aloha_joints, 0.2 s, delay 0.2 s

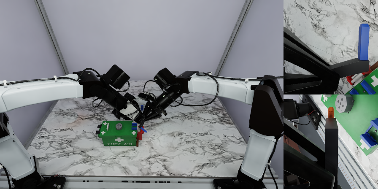R joints 45 107 88 -48 -53 28, 200 -11 193, -39 74 -55, 28 -47 -84, 10. L joints -53 96 83 -41 20 82, 216 15 197, 7 -64 -77, -61 58 -54, 33. Camera -175 -1 643, 76 0 -65, 1 -100 1
[-0.924, 1.681, 1.443, -0.709, 0.341, 1.425, 0.35, 0.790, 1.866, 1.533, -0.838, -0.934, 0.481, 0.10]

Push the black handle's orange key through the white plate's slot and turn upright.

[-0.924, 1.681, 1.443, -0.706, 0.337, 1.422, 0.31, 0.790, 1.866, 1.533, -0.838, -0.934, 0.481, 0.00]
